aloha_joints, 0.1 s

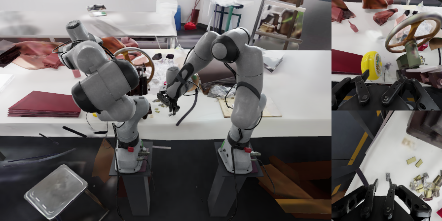R joints 50 16 -2 -139 0 154 -78, 321 52 35, -1 -1 -100, 82 57 -1, 38. L joints 14 -50 22 -154 2 128 29, 347 513 368, 45 -3 -89, 1 -100 4, 88. Camera -724 101 966, 75 0 -66, 0 -100 0
[0.243, -0.865, 0.383, -2.680, 0.040, 2.241, 0.503, 0.99, 0.875, 0.275, -0.029, -2.433, 0.008, 2.691, -1.354, 0.43]

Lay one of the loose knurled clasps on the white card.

[0.243, -0.865, 0.383, -2.680, 0.040, 2.241, 0.503, 0.99, 0.870, 0.289, -0.027, -2.419, 0.008, 2.704, -1.371, 0.44]
